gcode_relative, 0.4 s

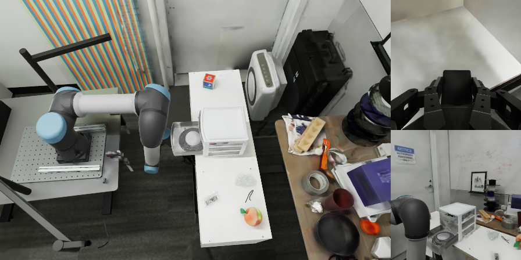R 606 -5 -255, 64 -31 -70, -44 -90 0, 43. Camera 573 -531 1134, 2 46 -89, 100 -7 -1

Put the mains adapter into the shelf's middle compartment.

G91 G1 X31.4 Y-13.7 Z-6.0 A1.3 B2.1 C10.5 S3.1
